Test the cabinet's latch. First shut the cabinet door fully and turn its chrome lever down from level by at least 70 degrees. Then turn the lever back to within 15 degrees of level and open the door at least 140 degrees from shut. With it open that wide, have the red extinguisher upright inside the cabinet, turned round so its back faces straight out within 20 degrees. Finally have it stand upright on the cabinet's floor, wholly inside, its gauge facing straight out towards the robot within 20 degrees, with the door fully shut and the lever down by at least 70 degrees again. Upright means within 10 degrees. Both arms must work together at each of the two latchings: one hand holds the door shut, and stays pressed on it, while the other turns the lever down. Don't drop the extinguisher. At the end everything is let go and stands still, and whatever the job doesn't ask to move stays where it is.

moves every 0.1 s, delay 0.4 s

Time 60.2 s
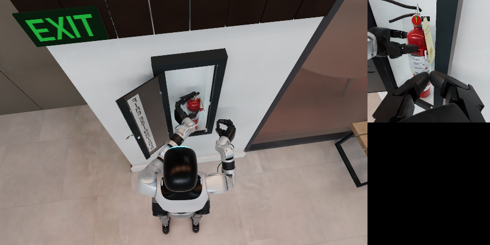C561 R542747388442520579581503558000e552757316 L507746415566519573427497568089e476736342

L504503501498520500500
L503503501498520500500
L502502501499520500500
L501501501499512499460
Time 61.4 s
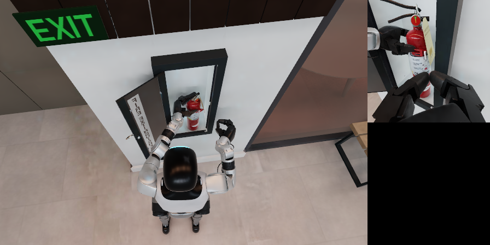C561 R542747388442520579581503558000e552757316 L509747417590521537462498593072e469733345

L500498494502496500490
L499498494502492499490
L498498495502488499490
L496497498501484498490
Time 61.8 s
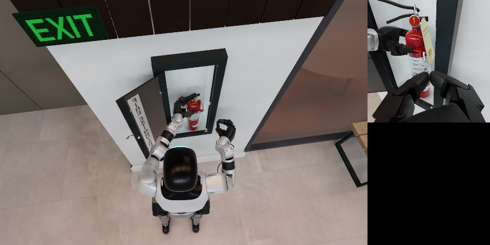C561 R542747388442520579581503558000e552757316 L509747415590520538462495593072e468736344

L494497499501482498490
L493497500501481498490
L491497501501480498490
L490496501501480498490
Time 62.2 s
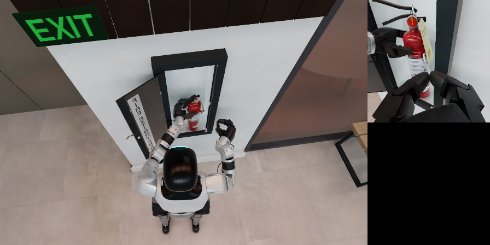C561 R542747388442520579581503558000e552757316 L509747413585520548452494587072e468739342

L491496502502486498490
L491496502502486499490
L491496502502485499490
L491496502502486499490
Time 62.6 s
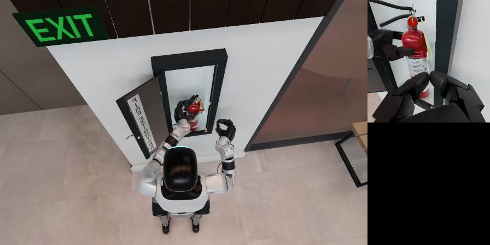C561 R542747388442520579581503558000e552757316 L508747412573519566434495575072e472740340

L491496504502489499490
L493496504501491499490
L493496505501492500490
L492496505501493500490
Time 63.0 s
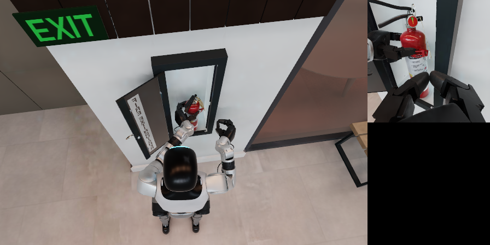C561 R542747388442520579581503558000e552757316 L507747412564518574425495566072e475740339

L493496504501494500490
L493496504501494500490
L493497505501495500490
L494497505501496500490
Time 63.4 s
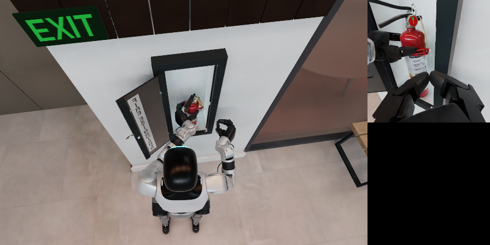C561 R542747388442520579581503558000e552757316 L507747412560519578421496561072e477738340

L494497505501497500490
L493497505500497500490
L493497506500497500490
L493497506500497500490
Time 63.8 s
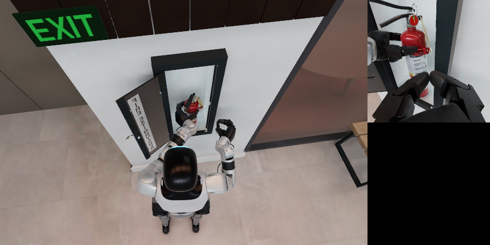C561 R542747388442520579581503558000e552757316 L507747413557519580419496559072e479737340

L494497505500497500490
L494497503501497500526
L494497502501497500526
L495497502502497500519
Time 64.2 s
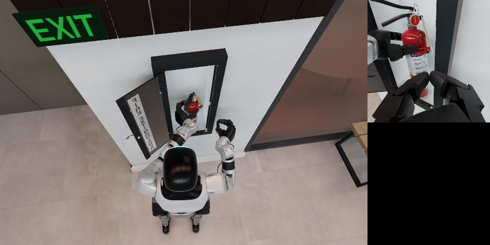C561 R542747388442520579581503558000e552757316 L506747414557520579419497559072e479735341

L498500501500499500513
L499501500500499500509
L500501500500500500507
L500501500500500500506
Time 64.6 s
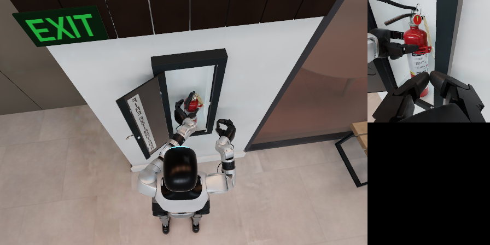C561 R542747388442520579581503558000e552757316 L505746415555519581418497557084e479734341

L501501499500500500505
L501500499500500500505
hold
hold
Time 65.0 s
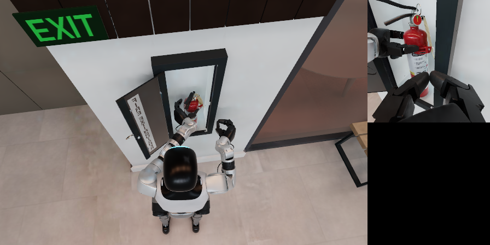C561 R542747388442520579581503558000e552757316 L504746415555519582417496556088e479734341

hold
hold
hold
hold
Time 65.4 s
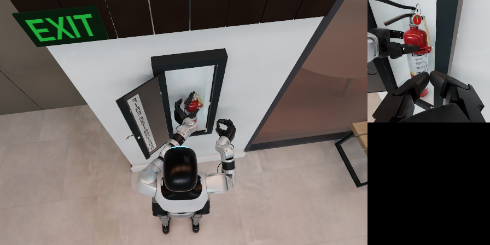C561 R542747388442520579581503558000e552757316 L505746415555519582417497556089e479734341

hold
L499501494499501501500
L499501488497501501500
L500498485498502502500
L501495485498502502500
L501497484497502503500
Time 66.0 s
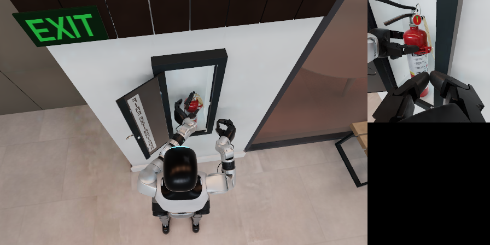C561 R542747388442520579581503558000e552757316 L504747415554520582417497556089e479736341

L501498484496503503500
L502498484495504503500
L502498483494505504500e502511490
L502499483494505504500e503509490
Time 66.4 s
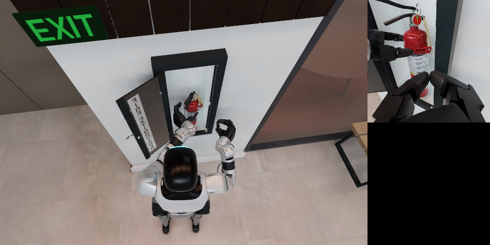C561 R542747388442520579581503558000e552757316 L504747409555525580418497557089e476741338

Re501500500 L498499491497502503500e500505495
L497498492497503504500
L501500487494506504500
L504500483493508504500
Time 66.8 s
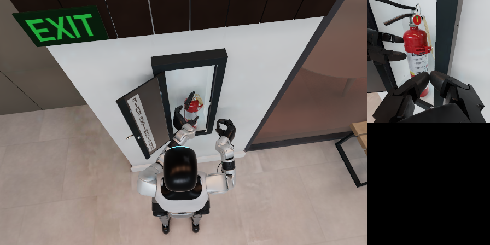C561 R542747388442520579581503558000e552757316 L505747403558533575422497562089e474745336

L503501483493510505500
L502501483493512506500
L502501484494512505500
L502501483494514505500
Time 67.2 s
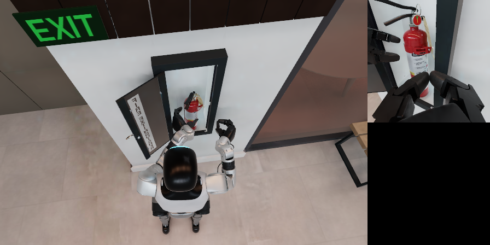C561 R542747388442520579581503558000e552757316 L504746400559539571425496566089e474746335

L501501483493515505500e499502498
L502500484494514504500e500501499
L497500485495512504500
L495500485497512503500
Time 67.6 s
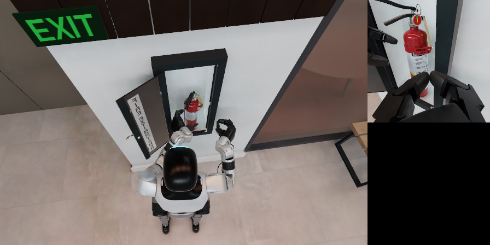C561 R542747388442520579581503558000e552757316 L505745393567548557437495578089e472747335

L497500484496514501500
R496500501500501500514 L497500483497514500500
R491501501499501499513 L496500483497513499500
R488500501499501499511 L497500483498512499500
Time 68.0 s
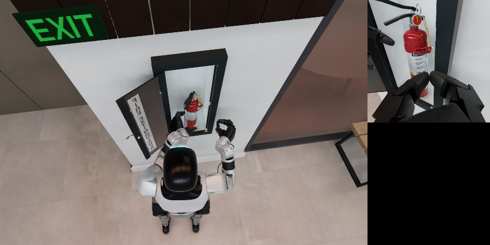C561 R542747388442520579581503558000e552757316 L505745389570554546448495585089e470747335

R486500501499501499522 L498500482498512497489
R486499501500501499521 L496500483499511496489
R486499501500501499516 L494500484499509496493
R487499502500501499525 L494500485499508494483
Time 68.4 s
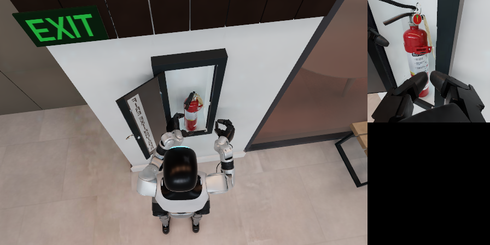C561 R540748388444521580582504557007e549757317 L502744384576555534462496592089e463748335

R486499502500501499522 L492500486499506493485
R487499502500501499517 L490500488500505493490
R486499502500502499525 L491499487500505492484e469499492
R486499502500502499522 L490499488500504492486e466497491
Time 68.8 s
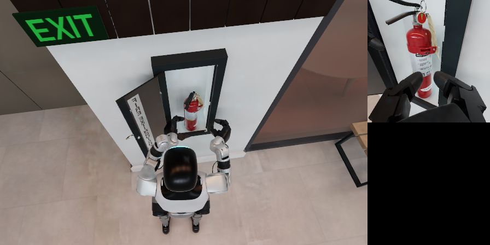C561 R535748388445522580583504556024e546758318 L500745378581553526471497596076e455749334

R486499502500501498518 L493499486499505491490
R487500503499501498526 L493499486499505491483
R486500503499501499523 L490499488500504492486
R486500503499502499517 L488498491501503492490
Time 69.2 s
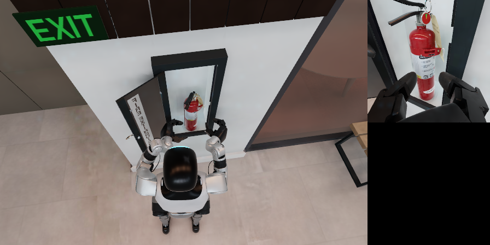C561 R531748388447522582584504554041e542759320 L495745374585547523476497597060e446750330

R486500504500502499525 L488497492502502492484
R486500505500502498522 L487496492502501493486
R486499505500502499517e479500505 L486496493503500493490
R486499506500502499525e477499505 L485496493502500493483e479494478
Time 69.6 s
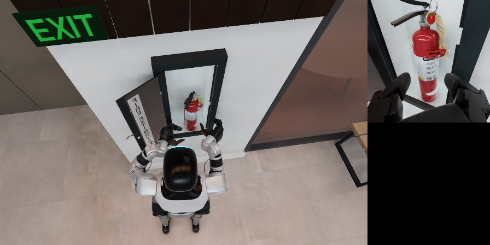C561 R526748389449523582585504552059e538759321 L493747369590541516482500598045e438750324

R487499506499502499522 L484497494502500493486e480492477
R489499507499502497517 L485496494502500493490
R487499507499501498512 L486497494503500494486
R487499507500501499508 L486496495503499495488
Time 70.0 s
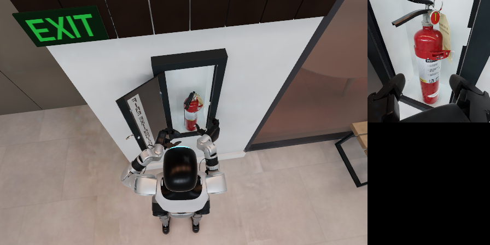C561 R522749391451524584587505549078e533759323 L489747364593535514484501599027e432749316

R491498505501501499507e491498503 L489496499503499497492e492495487
R491498504501501499506 L490496500502499497500
R492497503501500499505e496498503 L492497501e495495493
R491496504501500500505 L490499500501498498500
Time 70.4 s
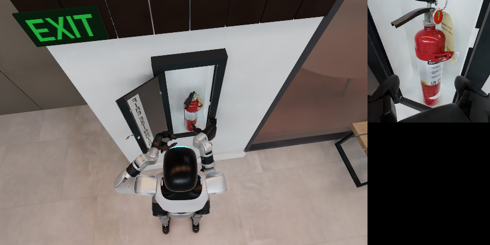C561 R520749393454526585588504547087e528758324 L485748361595529513486501599012e427747310

R489496504 L489499499501498498493
R490497503e497497504 L490499500501498499493e495495490
R490497504500499500500 L491498500502498499500
R489497504 L491498499502498498500
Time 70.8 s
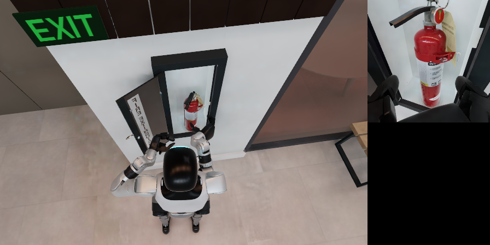C561 R519749394457527586590503544088e527758325 L483748360596526513487501599007e425746305

R490497504 L489499498501498498500
R492497503e498498503 L491498501e495494493
R490496503501499500500 L492498501
R489496503 L492499500501499499500
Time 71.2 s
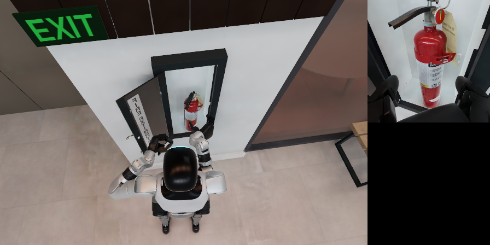C561 R517749395457527586590503544088e526757326 L482748358596525513486501599000e424745303

R491496503 L492500499
R491496503501499500500 L491499501501498499500
R491496503 L491499501
R492496502e499498503 L492500502e496494495
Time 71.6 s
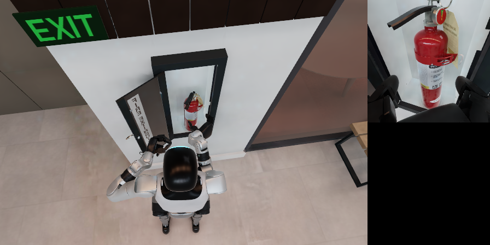C561 R516750396458528586590503543088e525756327 L480748357597523512487501599000e423743300

R493495502501500499500 L492500502
R491495502 L493500501501498499500
R491495502 L493501500
R491496502 L493501500
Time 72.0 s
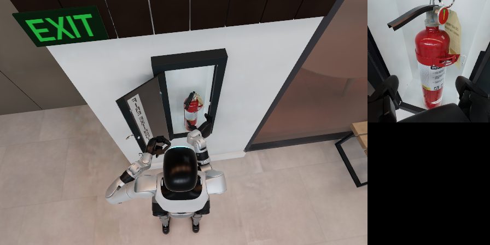C561 R516750396459528587591504542088e525756327 L479748356597522513487500599000e423742298

R491496502 L493500501
R491496502 L492500502
R491495502 L492500501
R491495502502499500500 L492500501501498500500
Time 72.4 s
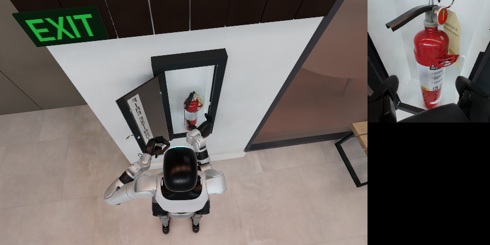C561 R515750397460529587591503541088e525755328 L478748356597520513487501599000e422741297

R492495502e499498503 L493500502e496492498
R492495502 L493499502e495492499
R491495502 L494501501
R491495502 L494501500
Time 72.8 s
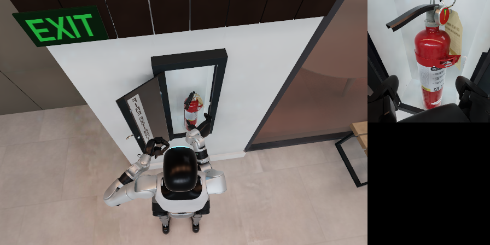C561 R514750397460528587591503541088e525755328 L477748355597520513486500599000e421740295

R491495502 L494501500499499499500
R491495502 L493501500
R492495501501499500500 L493500501
R492495501 L494500502
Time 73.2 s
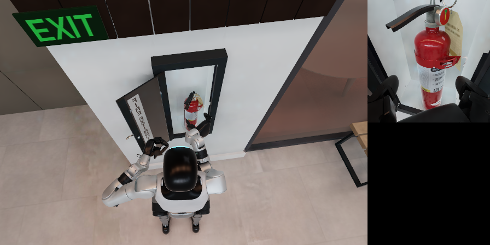C561 R514750398461528588592503540088e525755329 L477748355597520514486499599000e421739295

R493495501 L495499502
R494495501 L495500502
R495496500 L495500502
R497498500 L496499502
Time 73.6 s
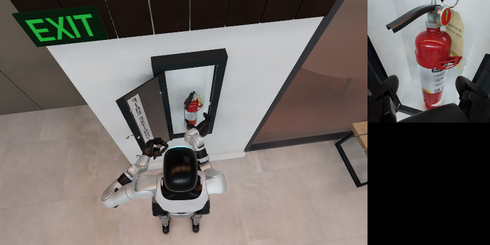C561 R513750398461529588592503540088e524755329 L476749354597519513487500599000e421739294

R499498500 L497500501
hold
hold
hold
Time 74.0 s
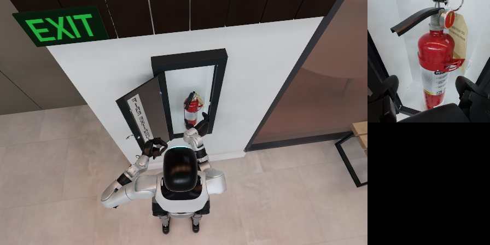C561 R512749398460528587591503541088e523754329 L475749355597520514486499599000e421738294

hold
R499500503500501500500 L496501497500500498500
R498500507500502500500 L491502493501501497500
R499501508499503500500 L490502492501501497500
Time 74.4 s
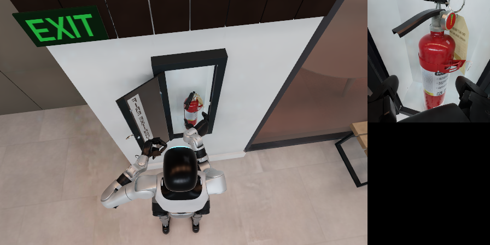C561 R512749398460527587591502541088e523754330 L475749355597519514485500599000e421738292

R499503508499504500500 L489500493503501498500
R499503509499504500500 L489500492503501497500
R499503508499503500500 L489501492502500497500
R500502508499504500500 L489500493503500497500
R499503509499504500500 L488500492502501497500
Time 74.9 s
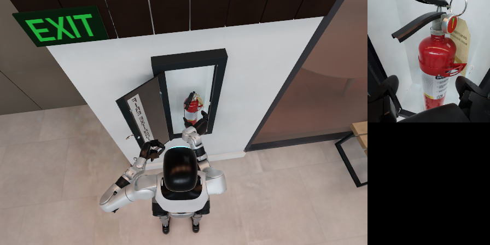C561 R511748401462528588592502539089e522753331 L472750352598515514486502599000e421736288

R499502508500504500500 L489500493502501498500e500492491
R499503508499503500500 L489501493502501498500
R498502509499503500500 L488501492502501497500
R498502508499503500500 L488501493501500497500
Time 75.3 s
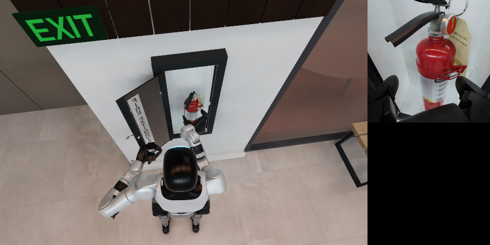C561 R510748404465528590593502535089e520751333 L468751349598511514486501599000e421734283

R499503508499504500500e487492502 L487501493501500497500
R499502509500504500500e486491502 L487501494501500497500
R500501508500504499500 L487502495501500497500
R503502509500504499500 L487501496501499496500
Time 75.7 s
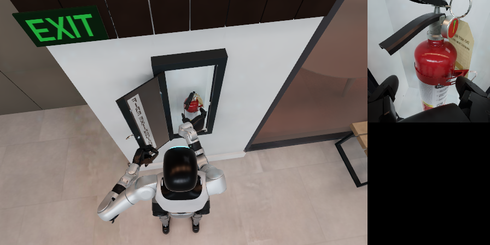C561 R508749407468529590595503532089e518748335 L463751346599507513487501599000e422732280

R500502509500503500500 L485501495500499496500
R499501508500503500500 L486502496500499496500
R499501508500503500500e490488504 L485502497500499496500
R500501509499504499500e489486505 L484502497500499496500
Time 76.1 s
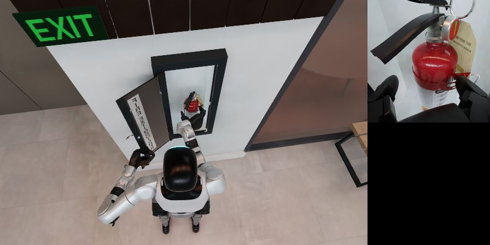C561 R508749409472529592596503528089e515745336 L459752344599504513487500599000e423731278

R501502508499503499500 L485501497500499497500
R502503507 L485501497500498497500
R501502505500502500500 L484502497500498496500
R500499505 L485502497500498496500
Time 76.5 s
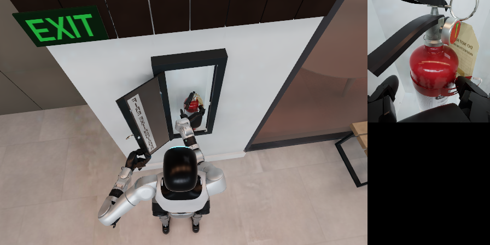C561 R507749412476529593597504524089e513741338 L454753342599500513487500599000e423731276

R500499505 L485502498500499497500
R500499506501501499500 L484501498500499497500
R500499505 L485502498500498497500
R500500503500501500460e495493502 L484502499500498496500
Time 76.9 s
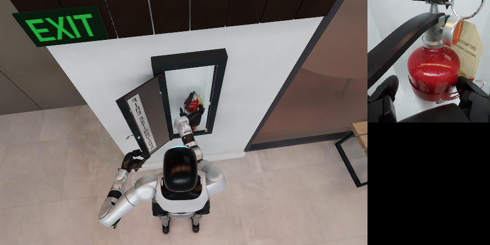C561 R507750414478530593597504522089e511738340 L449753341599496514486500599000e424731276

R500500501500501500460e495496500 L483502500500498496500
R501498501501500499470 L484501500500498497500
R496498501501498500481 L485501503499498497500
R497498501501498499481 L485501506500498497500
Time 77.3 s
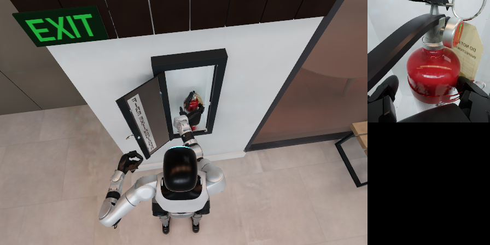C561 R507750415480530593598503520082e511736341 L445754340599493514486500599000e424732276

R497498501501499499481 L486502506499498497500
R497498501 L487503507499498498500
R498498501 L488503509
L489503510499499498500
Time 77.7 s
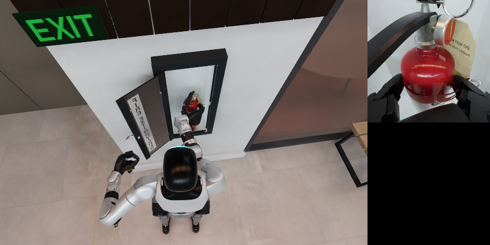C561 R508750416481530593598503519073e511735341 L439754341598489515484500599000e424734278

L490504510498499498500
L491504511498499498500
Re494498498 L492503511497499498500
R500499500500496501490e493503495 L492503511497499499500
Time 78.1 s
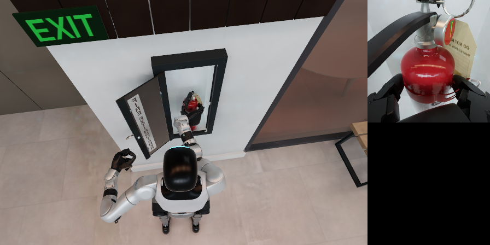C561 R507750416480530593598502520073e510735341 L436754344598488516484499599000e423735280

R500499501500492501490 L492503511498499499500
R500498501501489501490 L492503511
R498498501500491500490 L494503507
R496498500501492499490 L495503506
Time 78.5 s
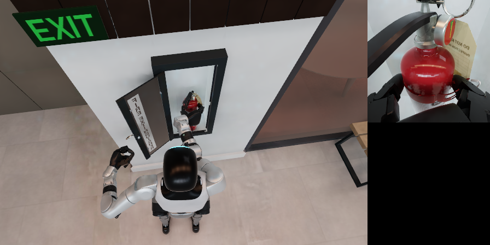C561 R507750416480530593598502521073e510735341 L433755348598486516483500599000e422737284

R496498500501492500490 L495502507498498498500
R497498500501492500490 L495502508
R497498500500492500490 L495502507
R497498501500492500490 L495502506
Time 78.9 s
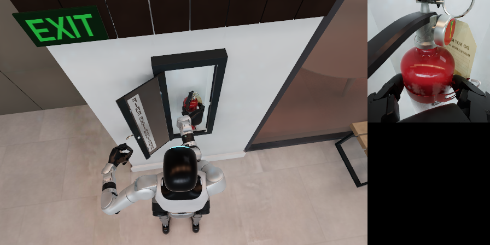C561 R508750416469530590595503532073e510738339 L431755352598486517483500599000e422738288

R497498500501495500490 L496502504
R497498500501495500490 L497501504
R498497500501495500490 L497501504
R497498500501495500490 L497501505
